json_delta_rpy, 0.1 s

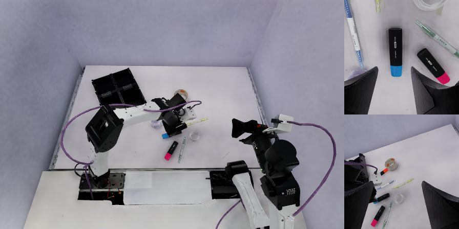R 136 -286 337, 100 4 -9, 1 -93 -38, 82. L 243 -25 65, 11 -35 -93, -95 -31 0, 55. Camera -183 2 942, 51 -3 -86, -2 -100 2

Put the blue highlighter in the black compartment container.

{"left": {"position": {"x": -0.4, "y": 0.6, "z": -3.0}, "grip": 0.66}}
